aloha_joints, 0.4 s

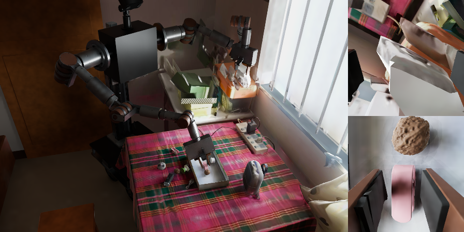R joints -34 98 73 -35 4 67 59, 662 -63 34, 39 8 -92, -44 -86 -27, 29. L joints -153 -54 124 -105 -75 131 24, 478 427 344, 0 2 -100, -100 -3 0, 72. Camera 1400 -949 1117, -61 55 -56, 67 74 0
[-2.670, -0.939, 2.172, -1.829, -1.303, 2.281, 0.419, 1.00, -0.600, 1.708, 1.273, -0.619, 0.073, 1.178, 1.036, 0.41]

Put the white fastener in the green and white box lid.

[-2.670, -0.939, 2.172, -1.829, -1.303, 2.281, 0.419, 1.00, -0.602, 1.689, 1.265, -0.720, 0.086, 1.272, 1.038, 0.38]
